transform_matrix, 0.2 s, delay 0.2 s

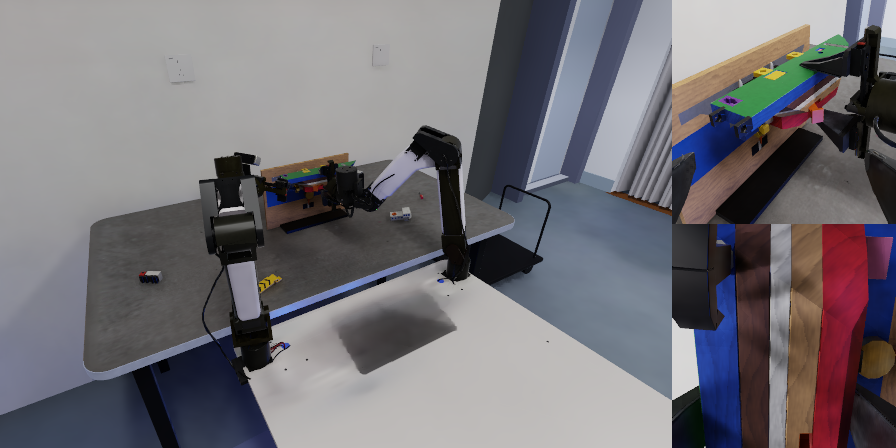R 435 -95 185, 100 -4 -7, -7 0 -100, 62. L 342 102 252, 56 -80 -23, -82 -57 0, 88. Camera -577 430 666, 75 -43 -49, -50 -87 0
right matrix: -0.040 -0.075 0.996 0.435 -0.999 -0.003 -0.040 -0.095 0.006 -0.997 -0.075 0.185; gripper: 0.062
left matrix: 0.128 -0.820 0.558 0.342 -0.187 -0.572 -0.798 0.102 0.974 -0.002 -0.227 0.252; gripper: 0.088

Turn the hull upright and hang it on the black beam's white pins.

right matrix: 0.018 -0.062 0.998 0.450 -1.000 -0.002 0.018 -0.086 0.001 -0.998 -0.062 0.186; gripper: 0.021
left matrix: 0.128 -0.820 0.557 0.342 -0.187 -0.572 -0.799 0.103 0.974 -0.002 -0.227 0.251
